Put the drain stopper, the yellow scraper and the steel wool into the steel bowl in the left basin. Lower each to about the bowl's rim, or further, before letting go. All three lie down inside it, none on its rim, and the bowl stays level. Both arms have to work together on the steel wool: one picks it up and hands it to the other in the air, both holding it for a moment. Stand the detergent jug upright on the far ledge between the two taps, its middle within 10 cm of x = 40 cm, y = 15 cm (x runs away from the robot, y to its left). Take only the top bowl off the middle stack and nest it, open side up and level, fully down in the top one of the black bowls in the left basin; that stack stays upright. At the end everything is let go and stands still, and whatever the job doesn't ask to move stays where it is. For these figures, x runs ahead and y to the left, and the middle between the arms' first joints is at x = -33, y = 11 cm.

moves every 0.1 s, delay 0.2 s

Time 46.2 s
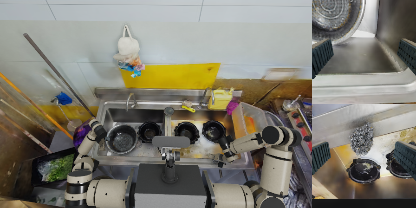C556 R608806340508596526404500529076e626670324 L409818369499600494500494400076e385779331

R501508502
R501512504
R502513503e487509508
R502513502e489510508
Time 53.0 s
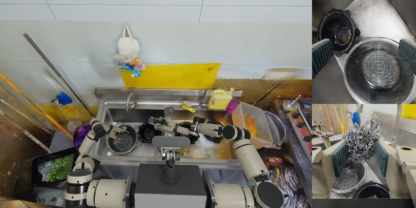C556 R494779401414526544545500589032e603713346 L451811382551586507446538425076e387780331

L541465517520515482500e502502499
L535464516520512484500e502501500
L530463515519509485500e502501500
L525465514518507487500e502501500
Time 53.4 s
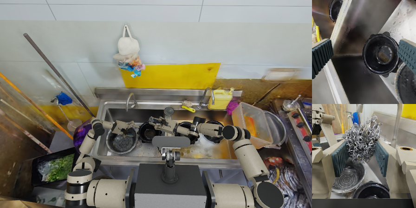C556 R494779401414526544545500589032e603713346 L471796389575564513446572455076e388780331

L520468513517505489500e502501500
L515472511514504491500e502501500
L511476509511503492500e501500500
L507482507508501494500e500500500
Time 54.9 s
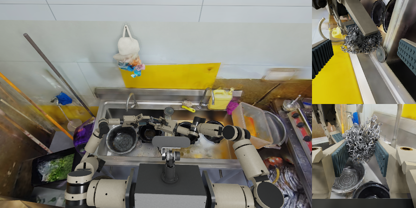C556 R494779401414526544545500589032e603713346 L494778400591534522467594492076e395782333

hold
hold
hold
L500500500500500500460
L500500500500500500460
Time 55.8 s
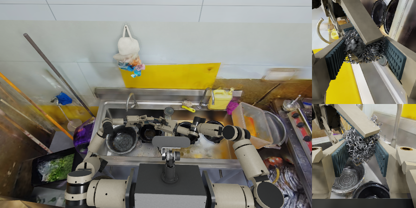C556 R494779401414526544546500589032e603713346 L497779401591534522467594493044e398782333

L500500500500500500460
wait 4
R500500500501500500540
R500500500501500500540
R500500500500500499539
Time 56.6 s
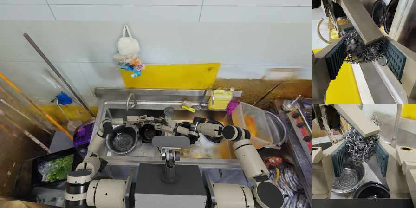C556 R494779401414526544546500589034e603713346 L497779401591534522467594493044e398782333

R500500500500500500520
R500499500500500500505
hold
hold
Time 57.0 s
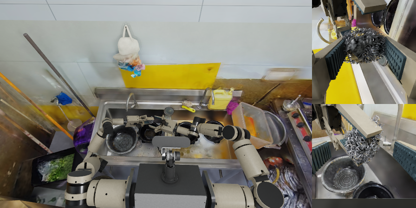C556 R494779401414526544545500589075e603713346 L497779401591534522467594493044e398782333

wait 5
L489521507496496503490e495502496
L460573519488487510490e484509484
L426626520482479519490e473516471
L403648506480477524490e469516464
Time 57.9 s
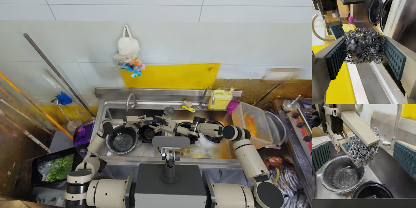C556 R494779401414526544545500589075e603712346 L493788404588539525463592485044e396783331

L441584496488487514490e482508479
L449565488491491511490e485505482
L444566488492490512490e485504482
L474531491496496506490e493502491
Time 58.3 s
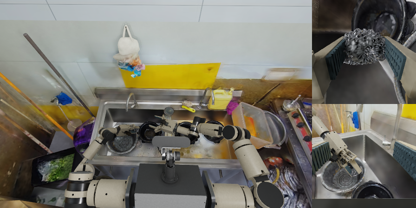C556 R494779401414526544546500589075e603712346 L462835407566567534449573455044e386788321

L496505498
hold
hold
hold
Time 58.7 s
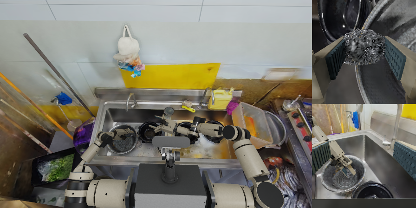C556 R494779401414526544546500589075e603712346 L451848405558574535446566448044e383789317

L492517503499496503490e501501500
L473553509497488510490e503502501
L462573507498486515490e504502501
L472553501500491512490e502502500
L488523499500497505490e501501500
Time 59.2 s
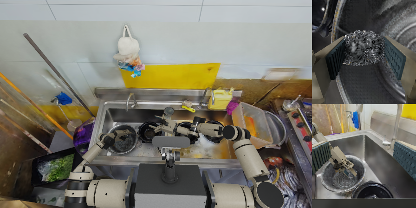C556 R494779401414526544546500589075e603712346 L441866409542581541446558440044e384790317

L499504499
hold
hold
hold
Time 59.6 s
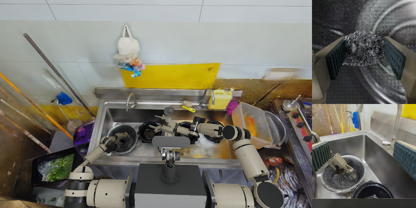C556 R494779401414526544546500589075e603712346 L438872409537583542445556438044e384790317

L500500500500500500529
L500500500500500500529
L500500500500500500526
L500500500500500500509
hold
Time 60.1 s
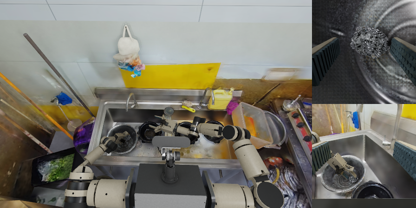C556 R494779401414526544546500589075e603712346 L438872409537583542445556438067e384790317

hold
hold
hold
hold
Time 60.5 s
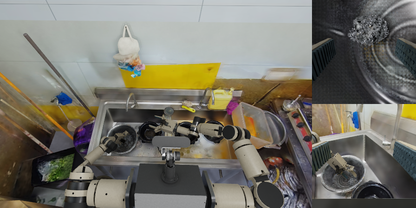C556 R494779401414526544546500589075e606713347 L438872409537583542445556438072e384790317

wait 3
R522511520502503498500e508504503
R580538564505509490500e528510509
R647564596507515481500e550516512
R600540559505510488500e533511507
R612540545503509486500e534511503
R590532534502507488500e527508502
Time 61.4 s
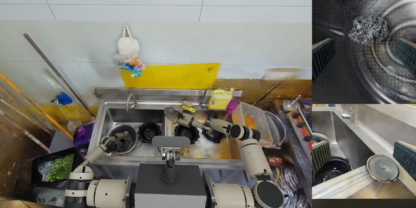C556 R533796426426536557556485581075e616717349 L438872409537583542445556438072e384790317

R597531526501507488500e529509500
R602531522500506486500e530510500
R550515510500504493500e515503499
R507502502
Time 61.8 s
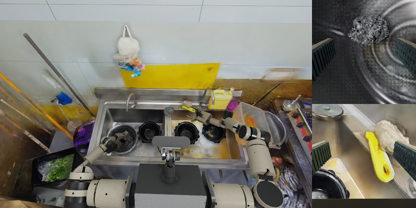C556 R577810439441548565560472575075e628721349 L438872409537583542445556438072e384790317

hold
hold
hold
R497503504500500500472
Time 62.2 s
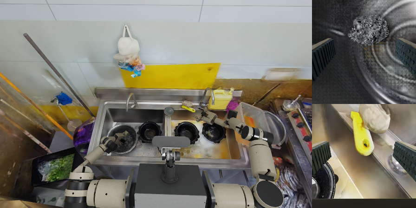C556 R584813440444550566561470573075e631722349 L438872409537583542445556438072e384790317

R494506509500500500472
R494506508500500500480
R494506507
R492507508
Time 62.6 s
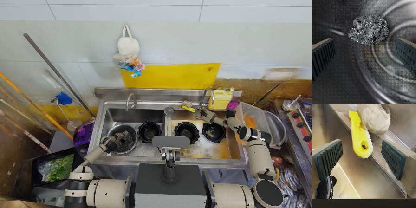C556 R583814443444550567561470573049e629725349 L438872409537583542445556438072e384790317

R491508508
R492508508
R492507508
R496503503499500500492
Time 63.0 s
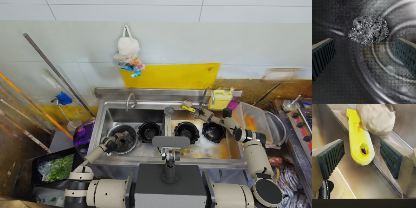C556 R580817447445550567561470573047e625730350 L438872409537583542445556438072e384790317

R500499499500500500492
R501497499500500500487
R502498500500500500491
R501499500500500500463
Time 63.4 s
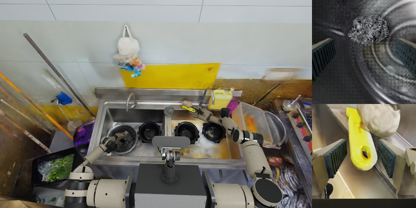C556 R579817448444550566561470573037e623733349 L438872409537583542445556438072e384790317

R500500500500500500466
R500500500500500500467
R500500500500500500467
R500500500500500500467
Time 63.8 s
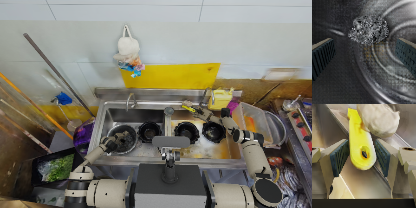C556 R579817448444550566561470573034e624731349 L438872409537583542445556438072e384790317

R498497495
R495495491
R495494491
R496495492
R497495494
R497496494
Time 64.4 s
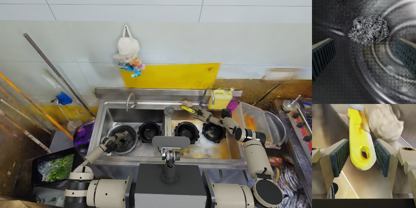C556 R577816444444550566561470574034e625727350 L438872409537583542445556438072e384790317

R498497496
R499493498
R499488498
R499486498
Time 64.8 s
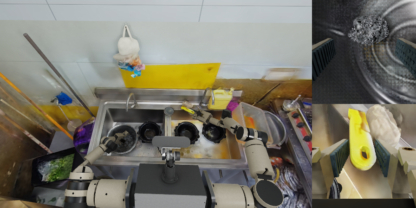C556 R576814442444550566561470574034e625723349 L438872409537583542445556438072e384790317

R498486497
R498486497
R499492499
R500498500
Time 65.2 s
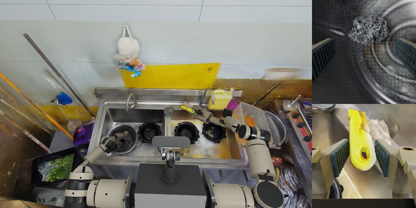C556 R575808440444550566561470574034e626718349 L438872409537583542445556438072e384790317

hold
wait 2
R493497498500499501490e498499500
R472489491501497503490e492495499
R446480482502494506490e485491498
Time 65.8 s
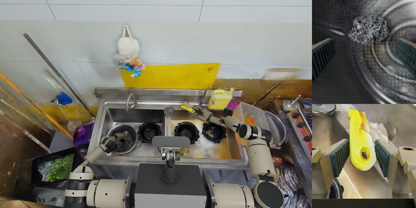C556 R574807440444550566561470574034e625715349 L438872409537583542445556438072e384790317

R429472472503493507490e479487497
R420467462504492508490e474483495
R417465454503491508490e471483493
R420466449502492506490e471481491
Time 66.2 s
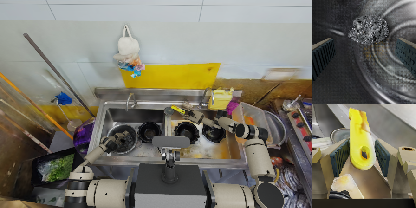C556 R544795429432540562556473578034e617710347 L438872409537583542445556438072e384790317

R429470446502493505490e472482489
R440476447502494503490e474484488
R455483454501495501490e478486489
R468488463500496500490e483489491
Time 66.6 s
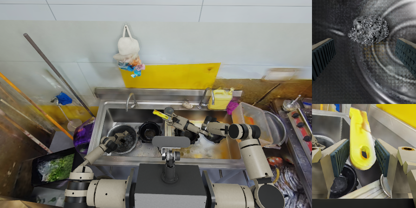C556 R512782408424533556549473583033e606704344 L438872409537583542445556438072e384790317

R482494478e490494494
R493498492e496499498
R498500498
R500500500
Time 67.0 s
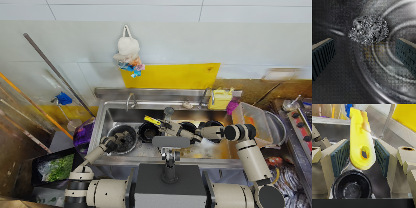C556 R503779398422533553546473585033e600700341 L438872409537583542445556438072e384790317

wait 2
L501493503502501499500e496498500
L507475511508504498500e487494499
L515454517515508496500e477489497
L524438512518511493500e470484496
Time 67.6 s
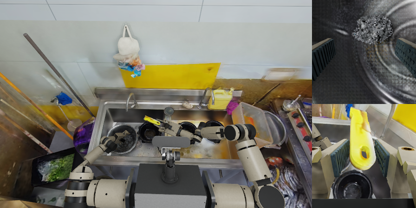C556 R503779398422533553546473585033e600700341 L440867411540579546444561443072e380788317

L532430500519513490500e466480495
L536428487517514489500e466478494
L535436477513514489500e472479495
L529450476509511491500e479482496
